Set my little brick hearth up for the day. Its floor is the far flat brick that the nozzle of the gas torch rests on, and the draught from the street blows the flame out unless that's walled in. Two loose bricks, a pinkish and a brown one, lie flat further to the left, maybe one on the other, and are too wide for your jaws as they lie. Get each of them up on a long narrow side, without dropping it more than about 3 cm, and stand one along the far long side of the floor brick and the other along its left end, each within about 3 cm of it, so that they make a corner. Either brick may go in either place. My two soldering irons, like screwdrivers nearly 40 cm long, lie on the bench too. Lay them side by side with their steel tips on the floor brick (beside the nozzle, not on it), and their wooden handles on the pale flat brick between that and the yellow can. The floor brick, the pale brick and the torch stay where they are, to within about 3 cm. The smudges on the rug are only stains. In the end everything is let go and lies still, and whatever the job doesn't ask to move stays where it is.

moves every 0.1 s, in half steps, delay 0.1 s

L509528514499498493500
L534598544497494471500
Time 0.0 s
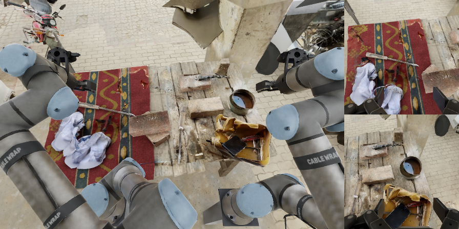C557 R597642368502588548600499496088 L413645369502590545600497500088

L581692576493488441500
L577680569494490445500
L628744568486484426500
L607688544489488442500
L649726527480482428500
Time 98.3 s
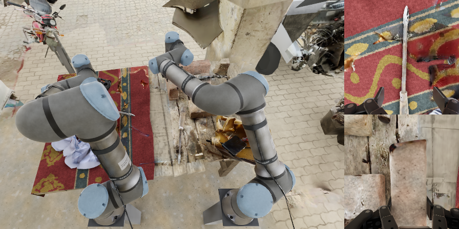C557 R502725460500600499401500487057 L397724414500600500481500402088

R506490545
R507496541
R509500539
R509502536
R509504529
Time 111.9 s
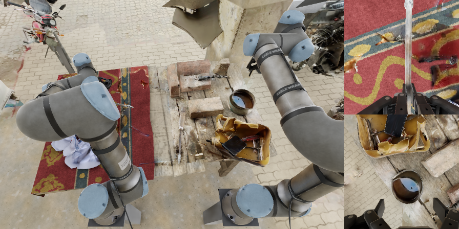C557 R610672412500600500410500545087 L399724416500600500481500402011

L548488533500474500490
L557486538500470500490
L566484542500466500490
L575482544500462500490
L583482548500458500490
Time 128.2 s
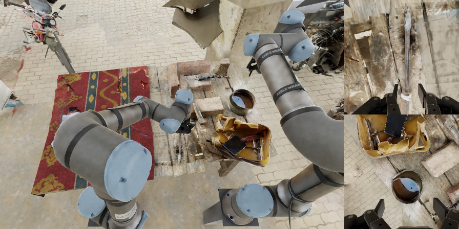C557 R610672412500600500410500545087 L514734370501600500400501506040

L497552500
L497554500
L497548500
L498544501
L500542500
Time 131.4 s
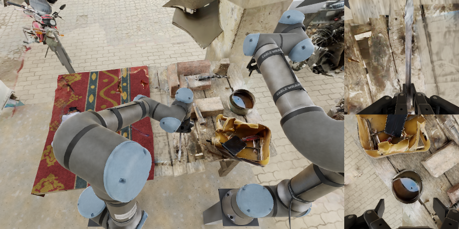C557 R610672412500600500410500545087 L514730369500600499400500507011

L501446502
L501444502
L501454502
L501454502
L501454502
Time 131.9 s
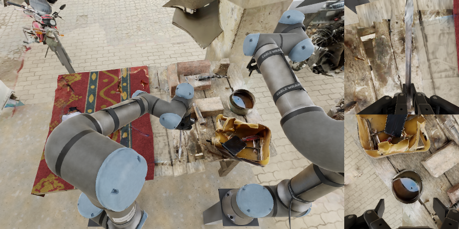C557 R610672412500600500410500545087 L514723370500600499400500507011

L501450502
L500448500
L500446500
L498446501
L498446501
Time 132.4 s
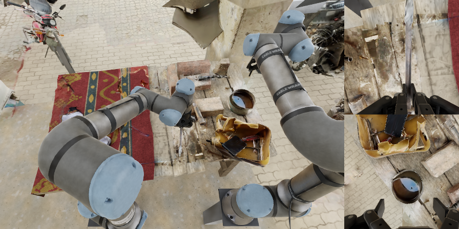C557 R610672412500600500410500545087 L514716370500600499400500507011

L500454503
L500466503
L501478502
L501486502
L501490502
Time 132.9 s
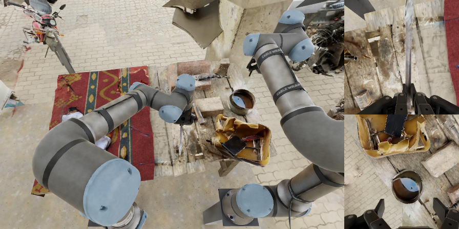C557 R610672412500600500410500545087 L514711370500600499400500507011

L500492500
L500494500
L500494500
hold
hold
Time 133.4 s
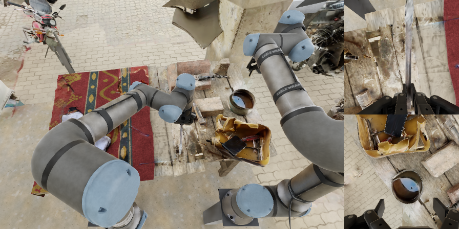C557 R610672412500600500410500545087 L514710370500600500400500506011

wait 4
L500502503
L501502504500504500490
L505500509500508500490
L507498515500516500490
L511496522500522500490
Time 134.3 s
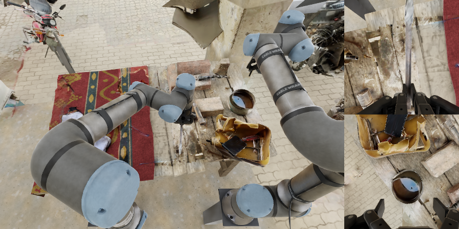C557 R610672412500600500410500545087 L514710370500600500400500509011

L513494528500530500490
L517494533500536500490
L519492539500542500490
L521492545500548500490
L525492549500554500490
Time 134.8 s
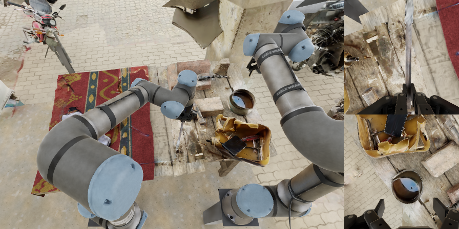C557 R610672412500600500410500545087 L517709375500600500403500526011

L526492554500560500490
L529492557500566500490
L531492563500570500490
L532492564500574500490
L535492567500578500490
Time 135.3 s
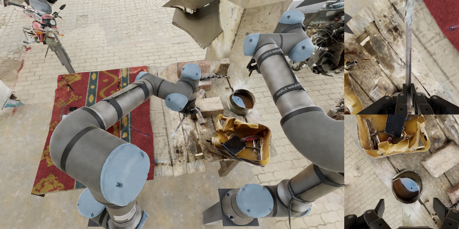C557 R610672412500600500410500545087 L521708383500600500417500556011

L534492570500582500490
L537494573498584501490
L538494575498586501490
L538496575498588501490
L538498575500590500490
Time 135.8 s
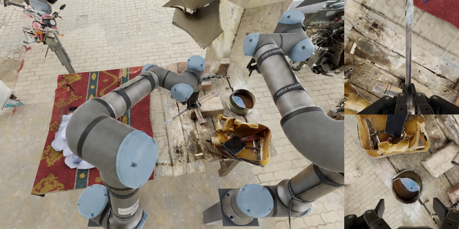C557 R610672412500600500410500545087 L527706394500600500448500586011

L538500575500592500490
L540500576500594500490
L538502575500594500490
L538504575500594500490
L537506573500594500490
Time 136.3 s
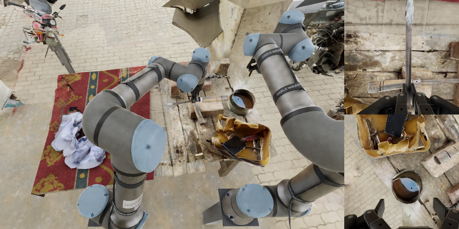C557 R610672412500600500410500545087 L532706405500600500494500600011

L536508572500592500490
L534508570500592500490
L535510567500590500490
L533510566500588500490
L532512564500586500490
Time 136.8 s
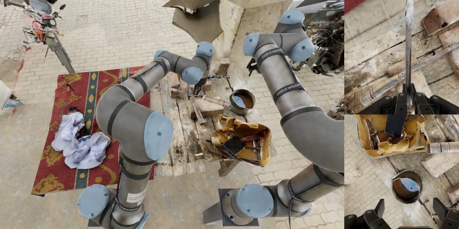C557 R610672412500600500410500545087 L538707416500600500541500591011

L531514560500584500490
L529514557500580500490
L528514552500576500490
L525514549500572500490
L523514546500568500490
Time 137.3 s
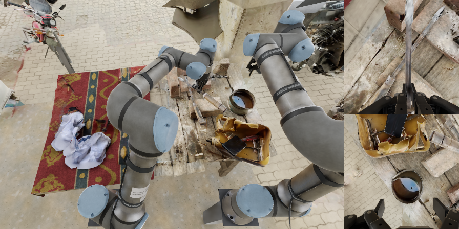C557 R610672412500600500410500545087 L542709424500600500575500566011

L522514542498564501490
L519514539498558501490
L518514534498554501490
L514512530500548500490
L513512525500540500490
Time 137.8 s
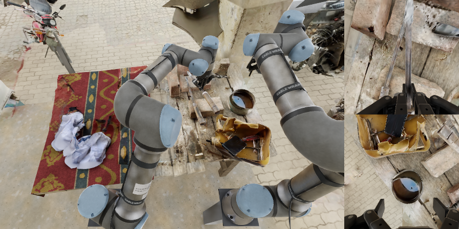C557 R610672412500600500410500545087 L545710430500600500592500540011

L509510521500534500490
L508508516500526500490
L506506513500518500490
L504504507500512500490
L501504504500506500490
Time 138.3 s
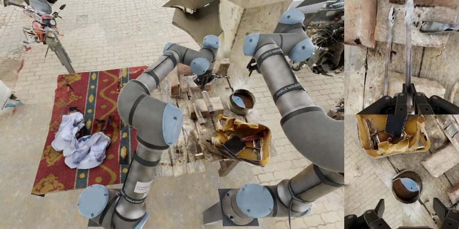C557 R610672412500600500410500545087 L547711433500600500597500526011

L501504502
hold
hold
L501514502
L501524502
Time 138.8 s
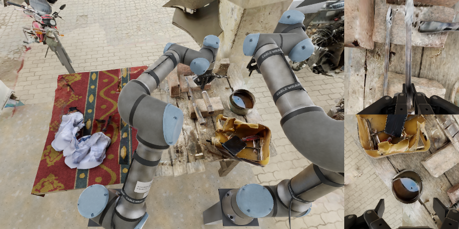C557 R610672412500600500410500545087 L547712433500600500597500525011

L500534500
L499544498
L499540498
L499542498
L499542498
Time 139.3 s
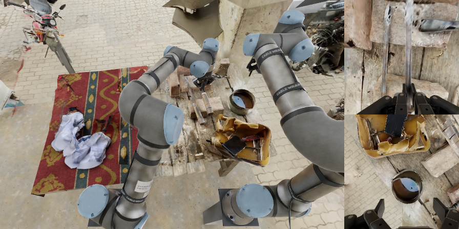C557 R610672412500600500410500545087 L547717433500600500597500524011

L499546498
L499548498
L499542498
L499538498
L499534498
